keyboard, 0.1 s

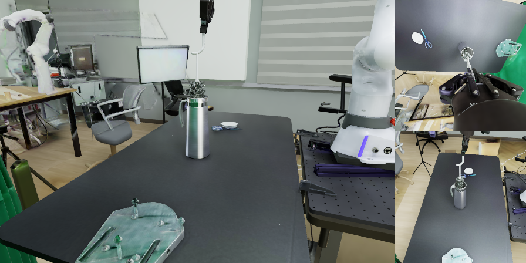R 23 -74 913, -17 98 -5, -25 -10 -96, 12. Camera 391, 0 32 95, 100 0 0

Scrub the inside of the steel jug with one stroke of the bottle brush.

> f9 s1 x12
